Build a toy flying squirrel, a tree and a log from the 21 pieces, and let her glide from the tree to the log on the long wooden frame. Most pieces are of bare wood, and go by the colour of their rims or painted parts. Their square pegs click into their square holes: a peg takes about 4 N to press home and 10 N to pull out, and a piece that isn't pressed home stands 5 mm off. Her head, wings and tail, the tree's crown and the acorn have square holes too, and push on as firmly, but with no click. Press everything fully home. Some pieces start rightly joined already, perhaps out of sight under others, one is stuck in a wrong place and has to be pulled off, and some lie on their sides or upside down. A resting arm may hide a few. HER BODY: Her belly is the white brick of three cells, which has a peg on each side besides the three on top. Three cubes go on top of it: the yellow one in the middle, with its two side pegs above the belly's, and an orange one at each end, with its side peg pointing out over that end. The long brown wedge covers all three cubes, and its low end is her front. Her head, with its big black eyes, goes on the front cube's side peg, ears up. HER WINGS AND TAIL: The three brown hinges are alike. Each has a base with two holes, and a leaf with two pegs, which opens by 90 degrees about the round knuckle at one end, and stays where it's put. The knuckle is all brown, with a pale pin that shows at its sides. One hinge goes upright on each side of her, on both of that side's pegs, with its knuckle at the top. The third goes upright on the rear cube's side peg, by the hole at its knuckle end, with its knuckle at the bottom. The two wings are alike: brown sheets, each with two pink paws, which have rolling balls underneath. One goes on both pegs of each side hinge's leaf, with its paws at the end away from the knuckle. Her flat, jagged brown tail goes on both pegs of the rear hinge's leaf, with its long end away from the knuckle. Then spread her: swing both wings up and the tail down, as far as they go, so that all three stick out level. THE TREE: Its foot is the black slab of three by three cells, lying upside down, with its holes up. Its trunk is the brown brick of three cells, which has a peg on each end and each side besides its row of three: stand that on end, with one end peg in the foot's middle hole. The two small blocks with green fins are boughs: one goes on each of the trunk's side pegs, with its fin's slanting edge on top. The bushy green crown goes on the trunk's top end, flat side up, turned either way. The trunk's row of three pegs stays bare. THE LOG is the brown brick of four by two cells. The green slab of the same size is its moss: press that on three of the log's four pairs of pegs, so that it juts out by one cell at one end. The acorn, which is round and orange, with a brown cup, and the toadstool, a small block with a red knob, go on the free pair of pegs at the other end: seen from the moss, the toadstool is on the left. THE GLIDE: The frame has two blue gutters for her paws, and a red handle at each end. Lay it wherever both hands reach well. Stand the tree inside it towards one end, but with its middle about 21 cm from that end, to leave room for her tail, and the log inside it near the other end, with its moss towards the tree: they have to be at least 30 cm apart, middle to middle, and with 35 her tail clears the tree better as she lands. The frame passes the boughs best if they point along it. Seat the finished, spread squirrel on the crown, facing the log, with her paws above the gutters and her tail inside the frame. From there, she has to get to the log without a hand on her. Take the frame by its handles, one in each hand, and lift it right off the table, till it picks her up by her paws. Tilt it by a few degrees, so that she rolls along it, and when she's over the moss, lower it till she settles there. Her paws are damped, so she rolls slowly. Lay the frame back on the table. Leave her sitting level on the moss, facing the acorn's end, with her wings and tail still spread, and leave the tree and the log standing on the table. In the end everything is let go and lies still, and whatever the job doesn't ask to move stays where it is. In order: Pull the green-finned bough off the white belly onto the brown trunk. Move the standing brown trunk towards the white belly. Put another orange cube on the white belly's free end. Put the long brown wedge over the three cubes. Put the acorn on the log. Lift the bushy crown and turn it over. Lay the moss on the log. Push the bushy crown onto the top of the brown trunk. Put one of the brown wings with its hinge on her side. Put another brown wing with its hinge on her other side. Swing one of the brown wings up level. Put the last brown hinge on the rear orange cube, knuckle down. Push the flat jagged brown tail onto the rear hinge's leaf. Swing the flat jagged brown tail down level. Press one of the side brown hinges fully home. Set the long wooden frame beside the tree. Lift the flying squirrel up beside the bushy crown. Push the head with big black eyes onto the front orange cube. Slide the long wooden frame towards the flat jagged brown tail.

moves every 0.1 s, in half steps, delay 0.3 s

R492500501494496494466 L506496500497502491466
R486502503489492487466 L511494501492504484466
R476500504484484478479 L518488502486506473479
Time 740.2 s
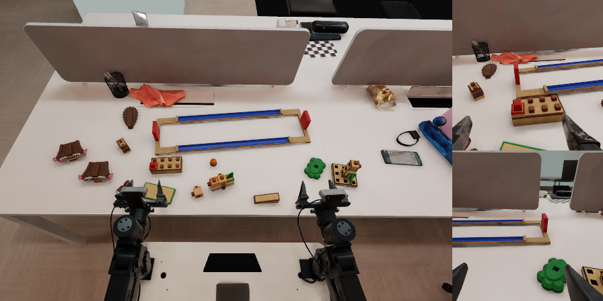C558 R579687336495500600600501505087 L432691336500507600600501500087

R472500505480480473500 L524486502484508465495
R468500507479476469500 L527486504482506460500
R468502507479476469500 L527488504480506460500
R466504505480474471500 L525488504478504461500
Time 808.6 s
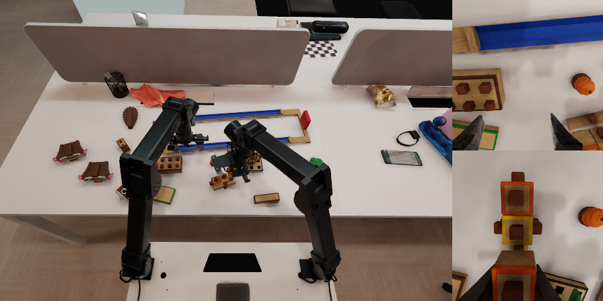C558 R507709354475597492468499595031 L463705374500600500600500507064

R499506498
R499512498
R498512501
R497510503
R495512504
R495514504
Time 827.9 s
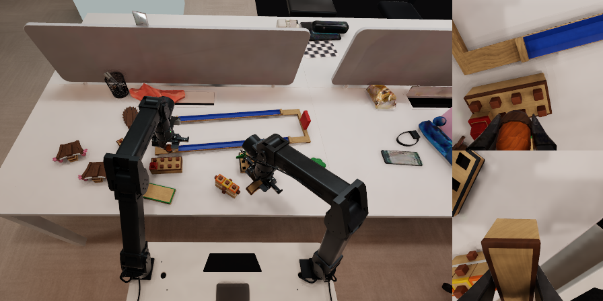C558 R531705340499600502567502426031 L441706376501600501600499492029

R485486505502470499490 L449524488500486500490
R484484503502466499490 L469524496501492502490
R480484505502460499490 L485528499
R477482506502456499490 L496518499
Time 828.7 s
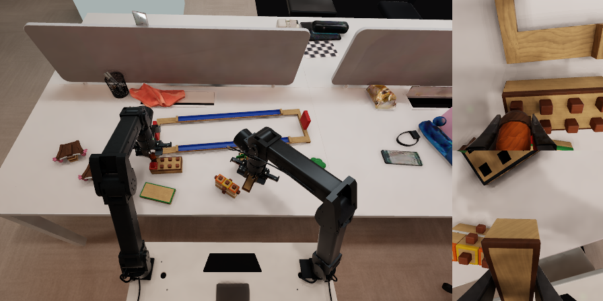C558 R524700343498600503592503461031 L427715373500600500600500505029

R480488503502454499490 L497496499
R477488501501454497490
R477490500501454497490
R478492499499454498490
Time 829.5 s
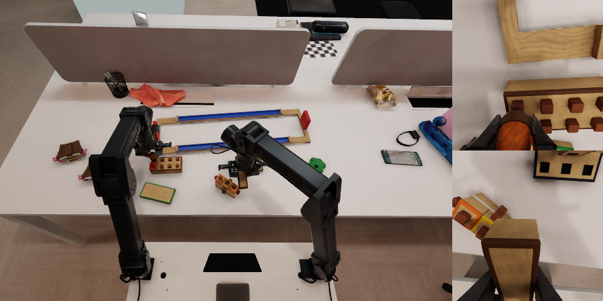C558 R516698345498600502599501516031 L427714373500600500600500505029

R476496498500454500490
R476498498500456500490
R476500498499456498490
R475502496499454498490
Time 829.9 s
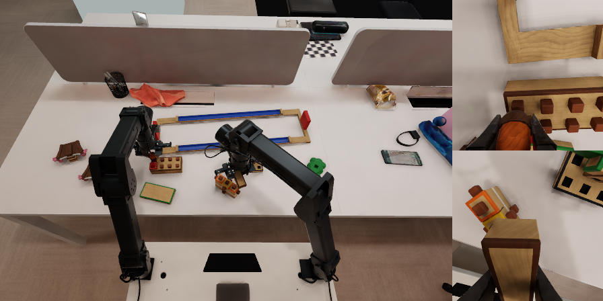C558 R512698345498600501592501540031 L427714373500600500600500505029

R477504495499454498490
R480512496500458500490
R480516498500464500490
R481518500500470500490
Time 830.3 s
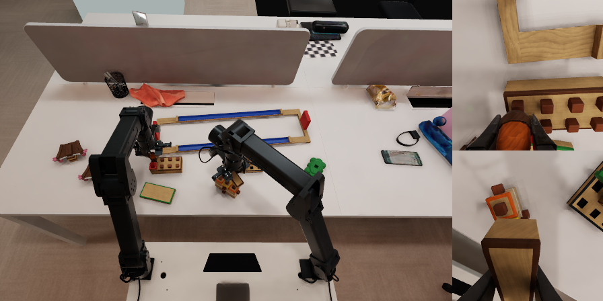C558 R507699345499600500575500566031 L427714373500600500600500505029

R485516501500480500490
R490512501501490502490
R494510500501494504490
R496512499
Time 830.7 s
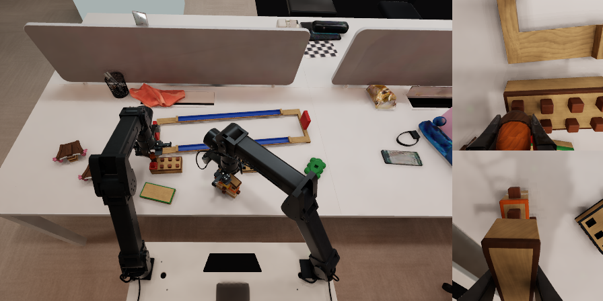C558 R505703345501600499562500578031 L427714373500600500600500505029

R494506500
R492500501504496505490
R492494501
R494492500
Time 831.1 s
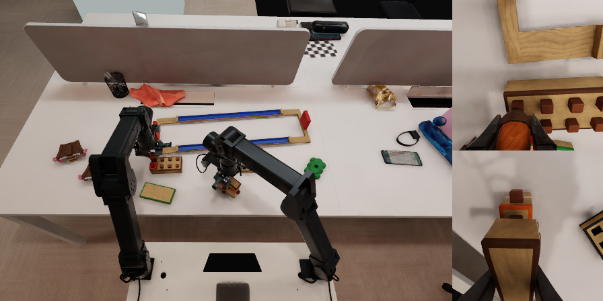C558 R505707345502600499560500580031 L427714373500600500600500505029

R496490499
R496490499
R496488499
R496488499
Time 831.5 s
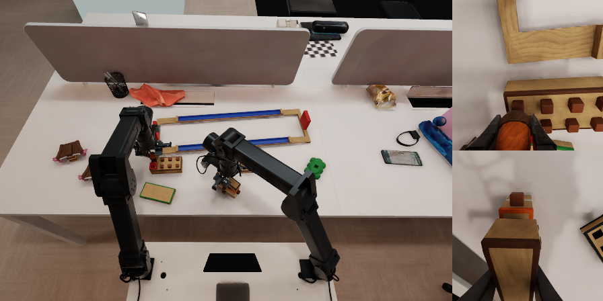C558 R504708345501600499559500580031 L427714373500600500600500505029

R496492499
R496496499
R496496499
R498496501
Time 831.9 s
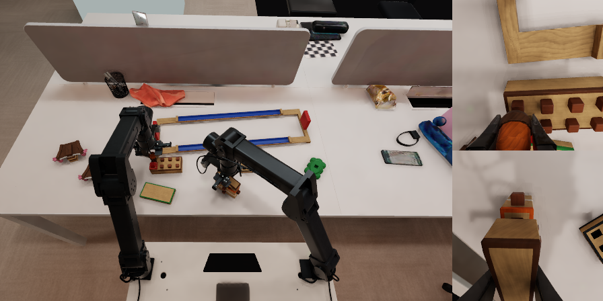C558 R504707345500600500559500581031 L427714373500600500600500505029

hold
hold
hold
L500506500501496497490
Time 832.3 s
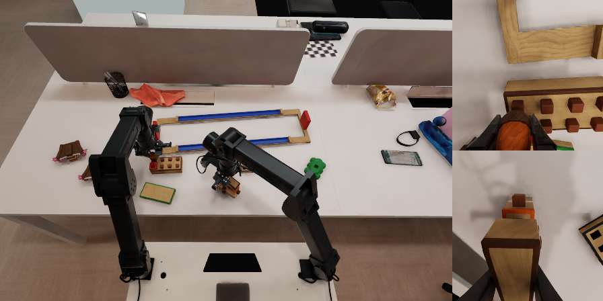C558 R504707345500600500559500581031 L427714373500600500600500505029

L500510500503492497490
L501510502503492497490
L501506504
L501506504
L503508501
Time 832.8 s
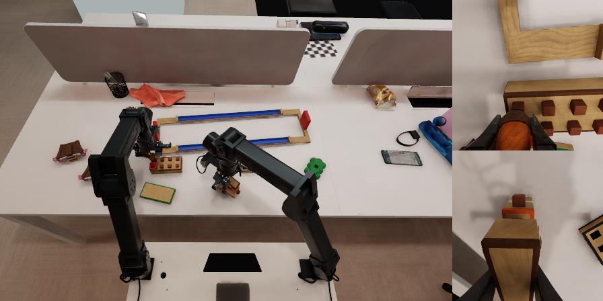C558 R504706345500600500559500581031 L427716373500600501600500507029

L502506499
L503502497
L499502498
L496502501
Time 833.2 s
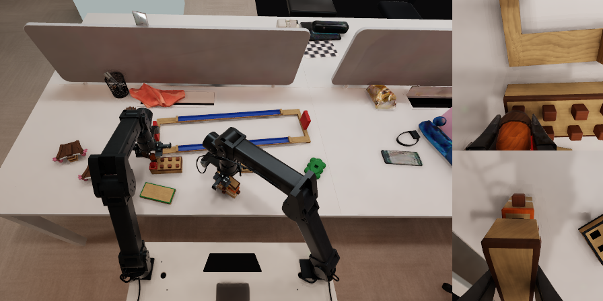C558 R504706345500600500559500581031 L427717373500600501600500508029

L499502504
L503502508
L506502506
L510506503
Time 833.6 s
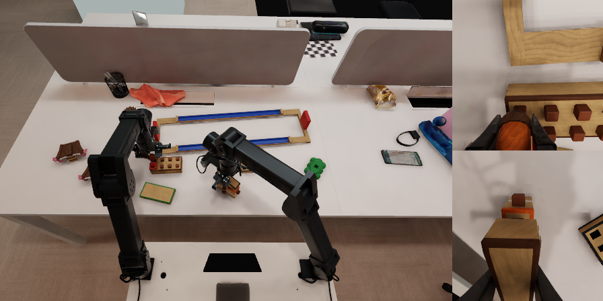C558 R504706345500600500559500581031 L426717373500600502600499509029

L509508497
L509508495
L504508494
L499504498
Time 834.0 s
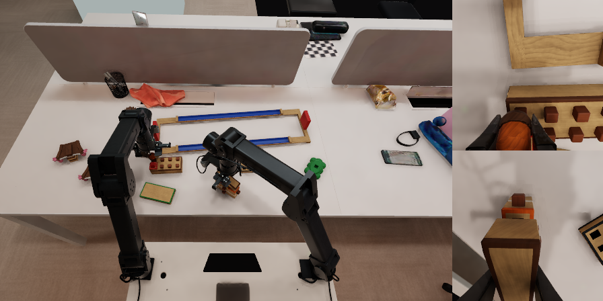C558 R504706345500600500559500581031 L427716373500600502600499508029

L499506498
L502512499
L501518497496500499490
L499522496
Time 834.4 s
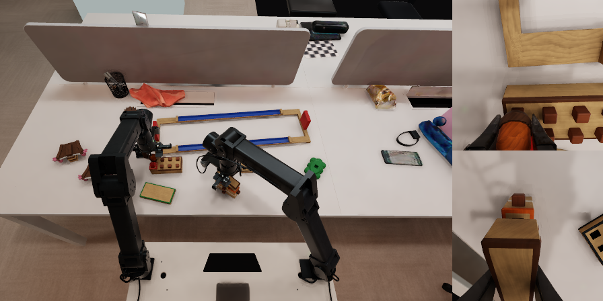C558 R504706345500600500559500581031 L427717373501600502600499509029

L499522496
L501524496
L500526494494500500490
L500526494494500500490
L500526494492500501490
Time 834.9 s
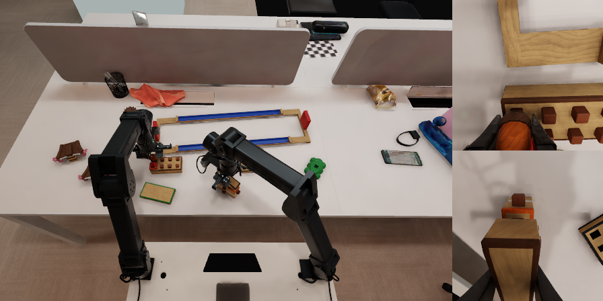C558 R504706345500600500559500581031 L427718373501600502600499508029

L500526494492500501490
L500526494494498500490
L499518496496498501490
L498512501498500501490
L498512501
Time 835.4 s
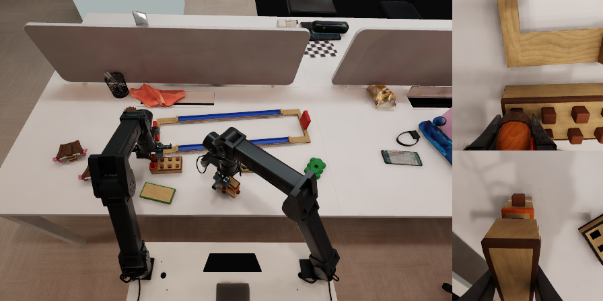C558 R504706345500600500559500581031 L427718373501600502600499509029

L499510503498500501490
L499510503
L498510501
L498512501
L499512503
L499512503
L499510503
L499510503
L499510503
L499510503
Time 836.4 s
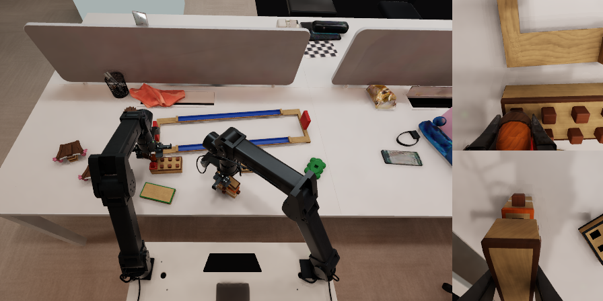C558 R504706345500600500559500581031 L427718373501600502600499509029

L499508503
L499508503
L499508503
L499508503
L499508503
L499508503
L498508501503500501490
L500506500503502503490
L499514498
L496524495496502501490
L497526492494502500490
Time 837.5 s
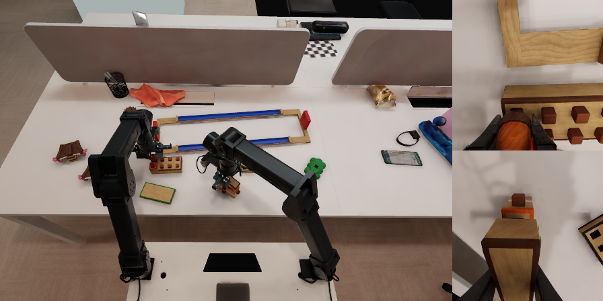C558 R504706345500600500559500581031 L427718373501600503600499508029

L499528490492502501490
L499528492494502500490
L499526492494502500490
L499528492494502500490
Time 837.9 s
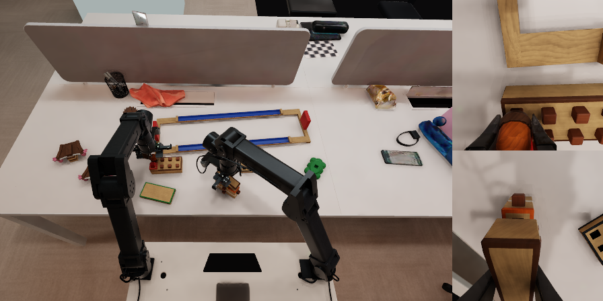C558 R504706345500600500559500581031 L427718373501600504600499508029

L499526492494502500490
L499518496496500501490
L499508503500500500490
L499508503
L499506504501500502490
L499508504
L499508503
L497508503
L497508503
L497508503
L497508503
L497508503
L497508503
L497508503
L497508503
L497508503
L497508503
L497508503
L498508501
L499508498503502501490
L501518496501502502490
L499526492496500501490
L498530488492500501490
L499534485489500499490
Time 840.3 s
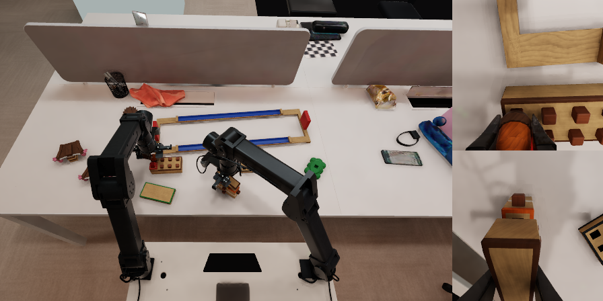C558 R504706345500600500559500581031 L427718373500600506600499508029

L499532485491500499490
L501532485492502501490
L502530489492502501490
L501528489492500501490
L499518496496500499490
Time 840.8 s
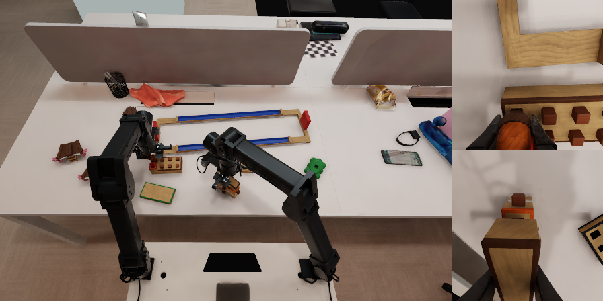C558 R504706345500600500559500581031 L427718373500600506600499508029

L498510501500500500490
L501508502
L501506504500502500490
L499506504
L499508503
L501508502
L501508504
L501508504
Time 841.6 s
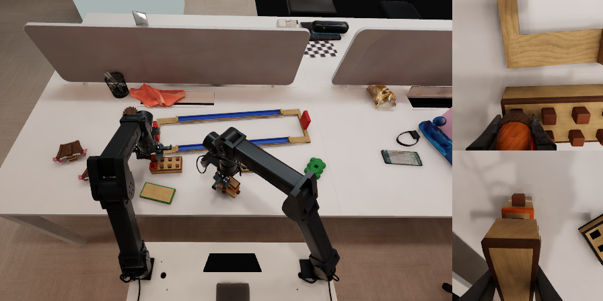C558 R504706345500600500559500581031 L427718373500600506600499508029

L499508503
L499508503
L501508504
L501508504
L499508503
L499508503
L501508504
L501508504
L500508500
L499510496
L500520494
L501530489494502500490
L501534485489502499490
L502540480487502500490
L502538480487502500490
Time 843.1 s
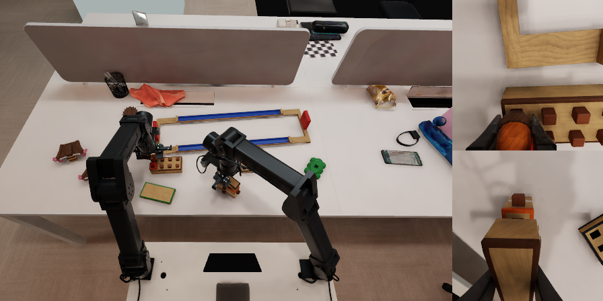C558 R504706345500600500559500581031 L427718373500600508600499507029

L501534485489500499490
L499532485491500499490
L499532485491500499490
L501520496496500499490
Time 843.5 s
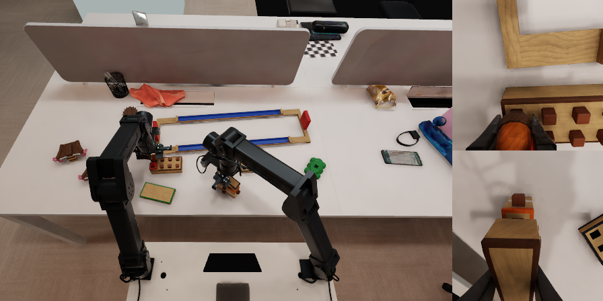C558 R504706345500600500559500581031 L427718373500600507600499507029

L500506506502500499490
L499506504
L501506504502500499490
L501506504
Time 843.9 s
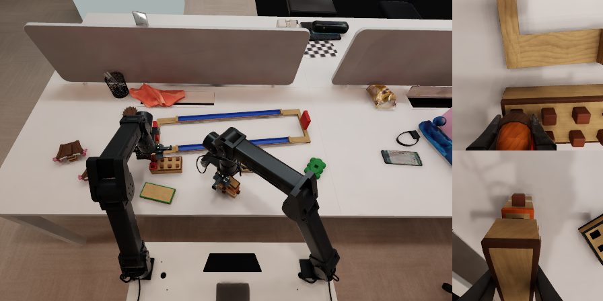C558 R504706345500600500559500581031 L427718373500600508600499507029

L501508504
L501508504
L501506504
L501508504
L499508504
L499508504
L501508504
L501508504
L501506504
L501506504
L501508504
L501508504
L501504502489500499490
L500500500478500499490
L501508496480500498490
L501516491489500499490
L502524487
L501530485498500501490
L501532485
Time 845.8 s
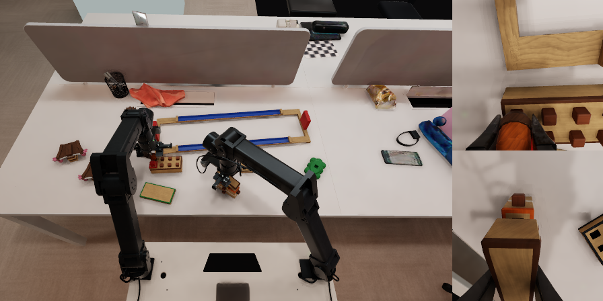C558 R504706345500600500559500581031 L427718374500600500600500507029

L499534484491500499490
L498532488487500498490
L501530491485500499490
L501526491485500499490
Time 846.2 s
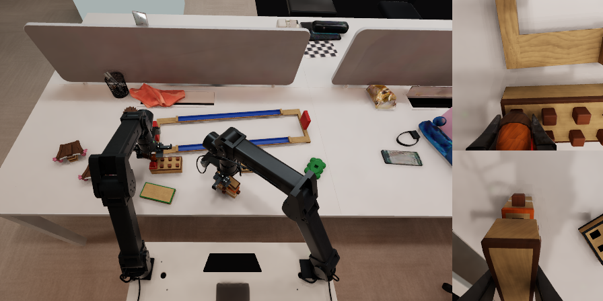C558 R504706345500600500559500581031 L427718373500600502600500507029

L501522489487500498490
L501516489493500498490
L502516489
L502508493498500501490
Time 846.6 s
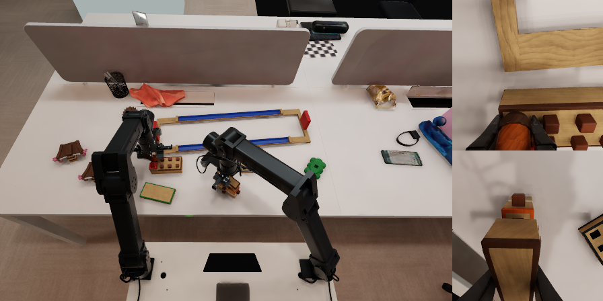C558 R504706345500600500559500581031 L427720373501600497600500507029

L501500497500500500490
L499498498
L499496498500500500490
hold
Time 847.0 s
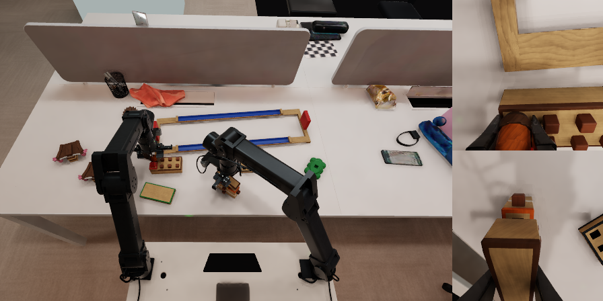C558 R504706345500600500559500581031 L427720373501600498600500507029

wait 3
R497506499497500499490
R497510499
R497514499
R499516498
R497514499
R497514499
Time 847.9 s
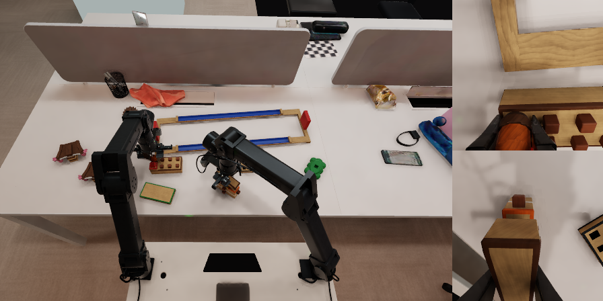C558 R504706345500600500559500581031 L427720373501600498600500507029

R497514499
R499512498
R497510499
R497510499
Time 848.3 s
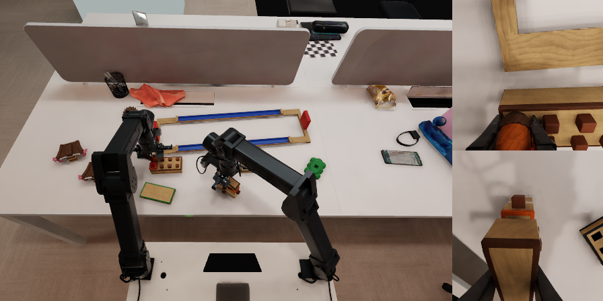C558 R504708345500600500559500581031 L427720373501600498600500507029

R497512499
R497514499
R497512499
R497508499
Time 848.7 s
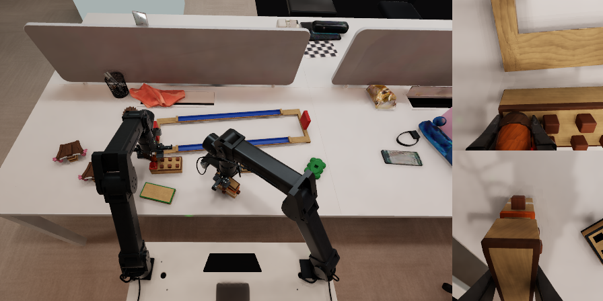C558 R504709345500600500559500581031 L427720373501600498600500507029

R499506498
R499504498
hold
hold
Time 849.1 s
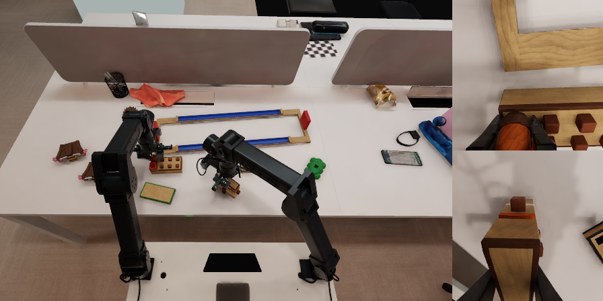C558 R504710345500600500559500581031 L427720373501600498600500507029

R501510497499500496490
R505518496496500495490
R507530496496500493490
R508540493493500492490
R509544490491500492490
R511548490490500491490
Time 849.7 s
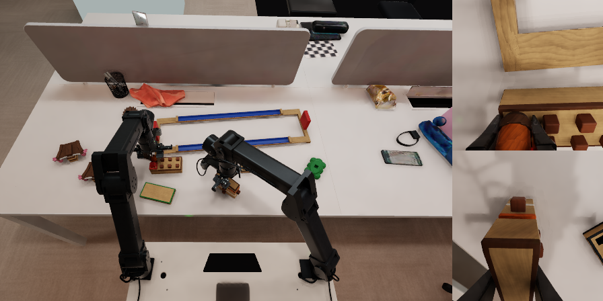C558 R504710345501600500559500581031 L427720373501600498600500507029

R511540490490500491490
R511538490490500491490
R511538490490500491490
R511538490490500491490
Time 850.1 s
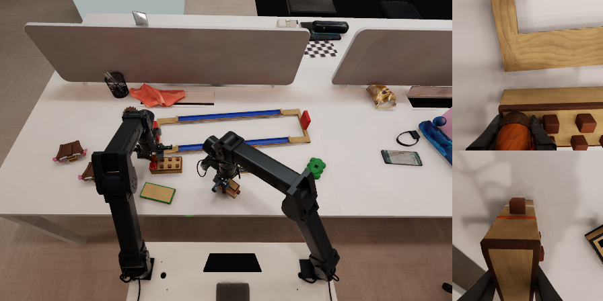C558 R504712345501600500559500581031 L427720373501600498600500507029

R506522494494500496490
R502506499497502499490
R500502500499502498490
R500500500500500500490
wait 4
R500500500500500500523 L500500500500500500514
R500500500500500500523 L500500500500500500509
R500500500500500500519 L500500500500500500507
hold
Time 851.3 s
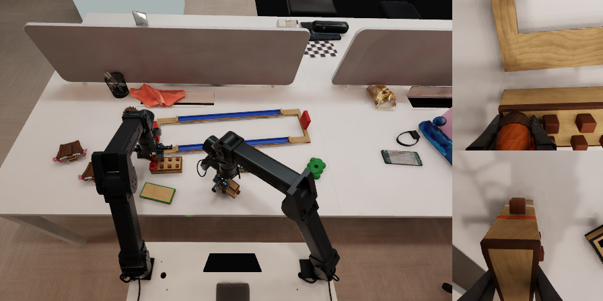C558 R504712345501600500559500581034 L427720373500600498600500507030

R500480500 L501484502
R500462500 L501466504
R510444505500504500500 L503444501
R520436508500508500500 L501432497500498500500
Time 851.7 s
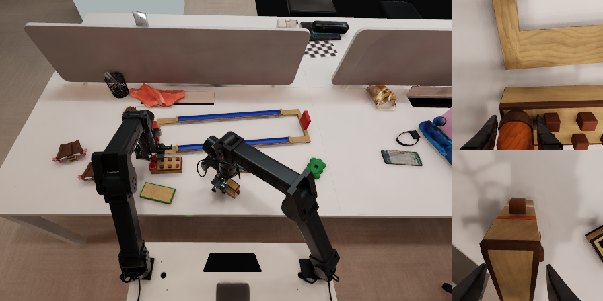C558 R504711345501600500559500581053 L427720372500600497600500507038

R538444523502518499500 L502446489500486500500
R552458535503526501500 L504464480497478499500
R557466537505528502500 L503476478497474499500
R558466539508530504500 L503486478500470500500
